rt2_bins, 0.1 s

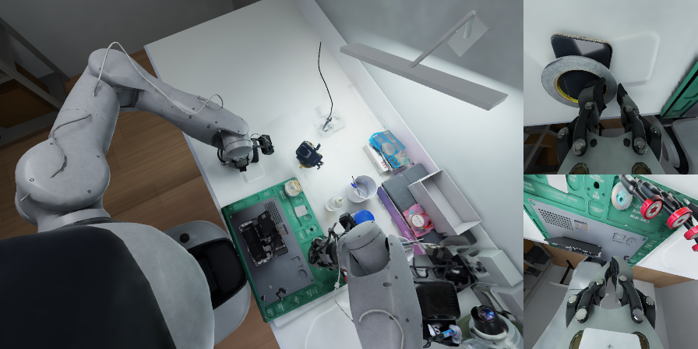R 375 -78 149, -30 9 -95, 19 -97 -15, 0. L 316 307 22, 0 1 -100, -17 -98 -1, 18. Camera 251 9 911, 13 25 -96, 89 -45 0

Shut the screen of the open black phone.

0 126 139 124 128 128 128 255 128 128 128 128 128 128 255
